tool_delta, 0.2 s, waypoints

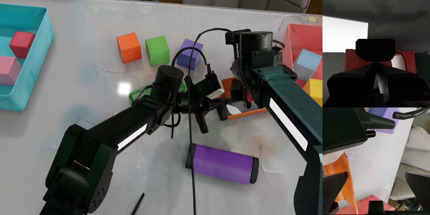R 190 642 492, -2 69 72, -15 -71 68, 97. L 155 717 407, 89 40 20, -22 0 98, 0. Camera 762, 0 87 48, 100 0 0

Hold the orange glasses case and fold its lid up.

R500495490500500500499 L507500501500502499500
